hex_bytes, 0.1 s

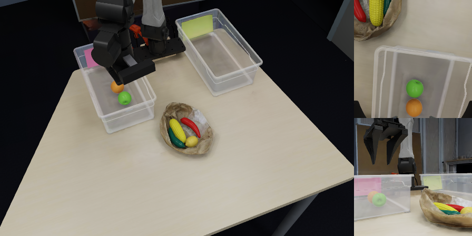R -161 729 692, 6 100 -7, -85 1 -53, 45. Camera 880, 0 81 59, 100 0 0

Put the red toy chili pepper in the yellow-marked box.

8AD7C180E8197E37CA785
